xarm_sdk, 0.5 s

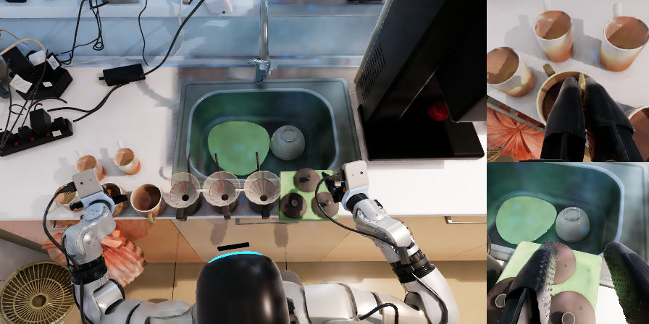R 287 -253 159, 87 11 -48, 12 -99 -1, 39. L 345 340 134, 74 30 -60, 30 -95 -9, 2. Camera 11 -5 862, 44 -4 -90, -14 -99 -3
right.set_servo_cartesian([287.4, -252.8, 159.1, -178.4, -61.5, 5.3])
right.set_gripper_position(425)
left.set_servo_cartesian([345.0, 339.8, 133.6, -171.1, -52.3, 10.6])
left.set_gripper_position(27)

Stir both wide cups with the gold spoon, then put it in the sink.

right.set_servo_cartesian([287.2, -252.5, 158.9, -178.3, -61.4, 5.2])
right.set_gripper_position(428)
left.set_servo_cartesian([347.6, 334.1, 134.2, -164.2, -51.0, 2.4])
left.set_gripper_position(0)
